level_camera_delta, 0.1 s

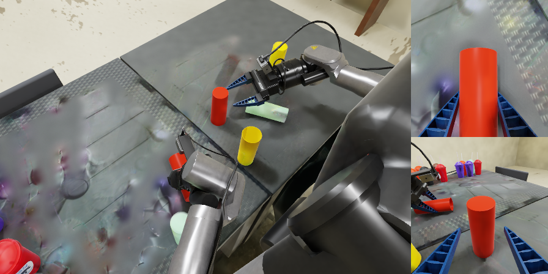R 97 656 594, -93 25 -26, -27 1 96, 70. L -60 743 343, -32 84 43, 90 14 41, 53. Camera 767, 1 84 55, 100 -1 0

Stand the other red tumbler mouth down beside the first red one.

R516494507500500500502 L500492500500501500482
